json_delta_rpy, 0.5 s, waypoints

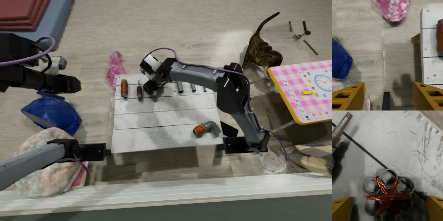R 349 52 18, 30 26 -92, 67 -75 1, 80. L 255 385 182, 40 1 -92, 1 -100 -1, 50. Camera -24 14 615, 34 -4 -94, -5 -100 2

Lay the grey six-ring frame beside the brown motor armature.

{"right": {"position": {"x": 0.0, "y": -17.3, "z": 83.8}, "rotation": {"roll": 0.3, "pitch": -0.3, "yaw": -1.0}, "grip": 0.87}, "left": {"position": {"x": 0.0, "y": 0.0, "z": -0.1}, "grip": 0.55}}
